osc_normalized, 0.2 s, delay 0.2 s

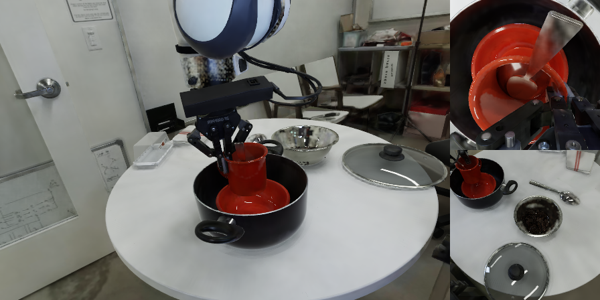R 564 224 157, -3 -3 -100, 56 83 -4, 5. Camera 234 529 400, 66 -62 -42, -72 -69 -12

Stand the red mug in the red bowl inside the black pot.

[-0.003, -0.001, -0.003, 0.000, 0.000, 0.000, 1.00]
